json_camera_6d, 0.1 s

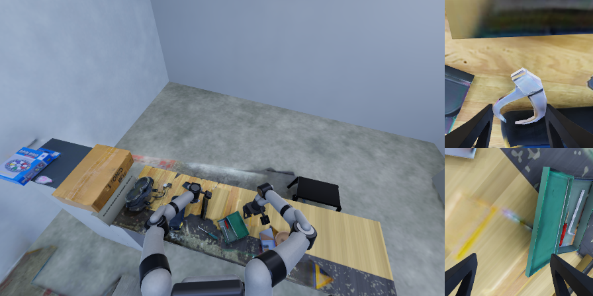R 159 388 1125, -28 76 59, -85 9 -52, 70. L -192 328 1256, -22 66 72, -10 72 -68, 49. Camera 1184, -2 -68 -73
{"right": {"position": [0.159, 0.388, 1.125], "rotation": [0.450, 0.645, -0.618, -0.847, 0.088, -0.524], "gripper": 0.070}, "left": {"position": [-0.192, 0.328, 1.256], "rotation": [0.971, 0.218, 0.095, -0.096, 0.723, -0.684], "gripper": 0.049}}

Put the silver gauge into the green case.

{"right": {"position": [0.159, 0.388, 1.125], "rotation": [0.448, 0.646, -0.618, -0.848, 0.087, -0.523], "gripper": 0.071}, "left": {"position": [-0.194, 0.315, 1.244], "rotation": [0.969, 0.220, 0.108, -0.091, 0.730, -0.677], "gripper": 0.044}}
